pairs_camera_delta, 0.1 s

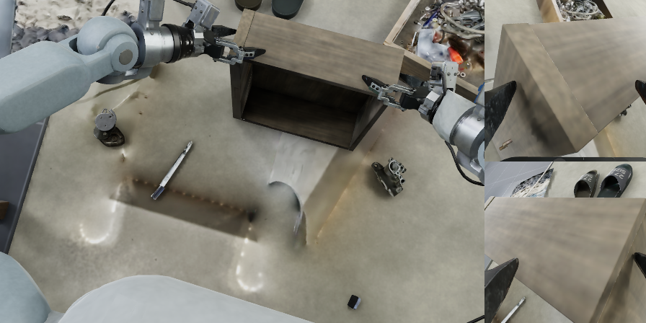R 271 -169 930, -51 -54 67, 84 -14 52, 101. L 17 -241 951, 81 -17 56, 55 54 -64, 101. Camera 1182, 0 -28 -96

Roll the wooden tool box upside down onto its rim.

R: position x=-7 y=-2 z=-1 rotation rx=-0.1 ry=-0.1 rz=-0.1 grip=+1 | L: position x=+7 y=+3 z=-2 rotation rx=+0.0 ry=+0.3 rz=+0.1 grip=+1
